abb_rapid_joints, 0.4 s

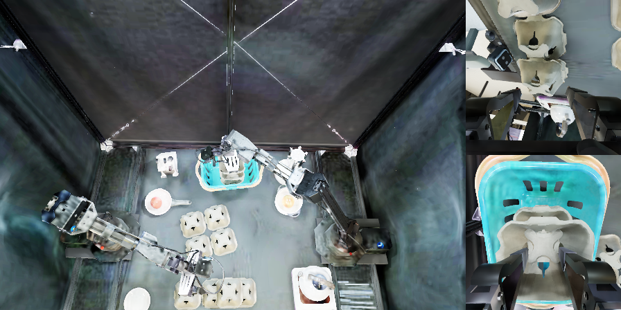R joints -32 40 -50 0 99 -39, 274 -9 165, 1 0 -100, -99 -15 -1, 40. L joints -22 -3 35 -2 13 -16, -172 60 131, -27 -65 -71, 96 -18 -21, 60. Camera -223 -3 1254, 44 -1 -90, 2 -100 2
T_ROB_R: MoveAbsJ [-32.0,40.2,-50.1,0.4,98.8,-39.2], vmax, fine, tool0;
T_ROB_R: g_MoveTo 39.9;
T_ROB_L: MoveAbsJ [-22.1,-3.4,35.4,-2.3,13.1,-15.7], vmax, fine, tool0;
T_ROB_L: g_MoveTo 60.0;

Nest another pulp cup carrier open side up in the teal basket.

T_ROB_R: MoveAbsJ [-32.4,42.4,-53.7,0.5,102.1,-39.3], vmax, fine, tool0;
T_ROB_R: g_MoveTo 60.6;
T_ROB_L: MoveAbsJ [-22.2,-3.5,34.8,-2.1,13.1,-15.5], vmax, fine, tool0;
T_ROB_L: g_MoveTo 60.8;
